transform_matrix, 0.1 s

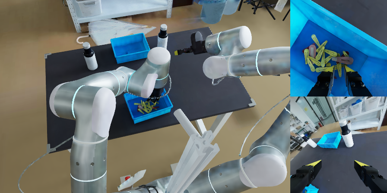R 695 -272 168, 54 51 -67, 33 -86 -39, 85. L 500 -69 32, 0 0 -100, 61 -79 0, 23. Camera -108 146 1091, 52 -13 -85, -25 -97 0
right matrix: 0.776 0.331 0.537 0.695 0.011 -0.858 0.513 -0.272 0.630 -0.393 -0.670 0.168; gripper: 0.085
left matrix: 0.791 0.612 -0.003 0.500 0.612 -0.791 -0.002 -0.069 -0.004 0.000 -1.000 0.032; gripper: 0.023

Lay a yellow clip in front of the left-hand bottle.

left matrix: 0.792 0.611 -0.006 0.497 0.611 -0.792 -0.001 -0.068 -0.005 -0.003 -1.000 0.021
